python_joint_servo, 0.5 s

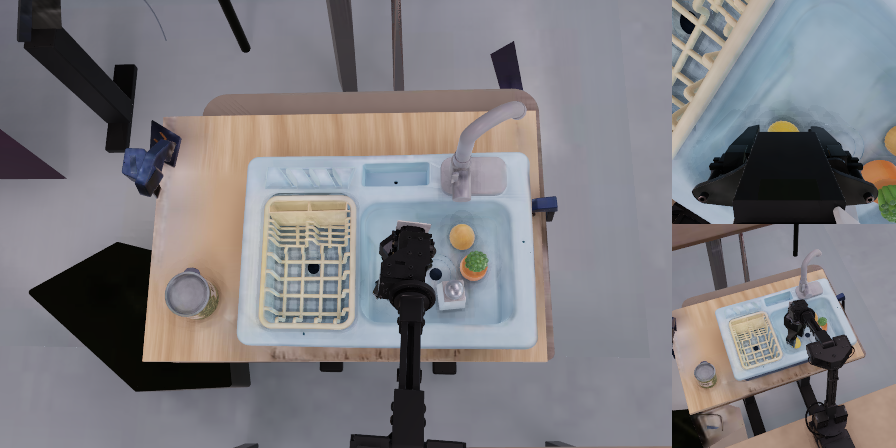R joints -4 8 22 5 64 -44, 290 -11 55, -9 8 -99, 60 -79 -12, 43. Camera 147 -4 959, 24 9 -97, -1 -100 -9
arm.servo_j([-0.071, 0.136, 0.381, 0.095, 1.120, -0.774])
arm.gripper.move(0.043)

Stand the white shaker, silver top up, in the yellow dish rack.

arm.servo_j([-0.139, 0.001, 0.216, 0.066, 1.385, -0.630])
